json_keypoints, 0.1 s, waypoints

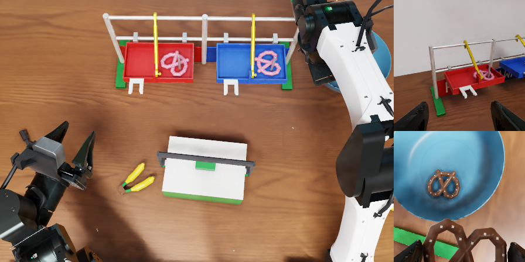R 456 -251 149, 22 -42 -88, -97 -22 -13, 66. L 256 255 239, 93 -36 -3, -36 -93 0, 51. Camera 28 32 901, 33 1 -94, 1 -100 -1
{"right": {"points": [430.5, -200.1, 254.2, 498.1, -241.6, 154.4, 414.6, -260.3, 143.0]}, "left": {"points": [144.5, 298.3, 243.1, 243.8, 222.2, 239.3, 269.2, 288.6, 239.0]}}

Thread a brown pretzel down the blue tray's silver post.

{"right": {"points": [423.5, -164.2, 284.9, 500.7, -201.4, 191.0, 421.2, -214.8, 168.3]}, "left": {"points": [144.1, 296.8, 243.4, 244.2, 221.6, 239.4, 269.0, 288.6, 239.0]}}
